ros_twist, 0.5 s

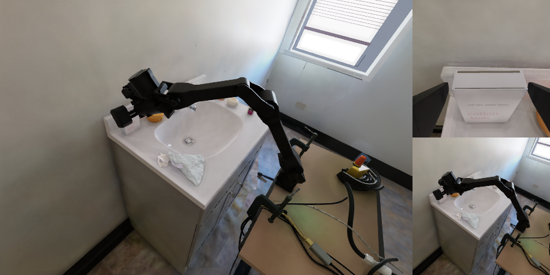R 581 232 95, 84 3 -55, 3 -100 0, 86. Camera 70 576 519, 35 -66 -66, -80 -57 15

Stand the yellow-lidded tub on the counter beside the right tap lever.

twist: {linear: {x: -0.041, y: 0.000, z: 0.046}, angular: {x: 0.00, y: 0.01, z: 0.00}}
gripper: {position: 0.086}
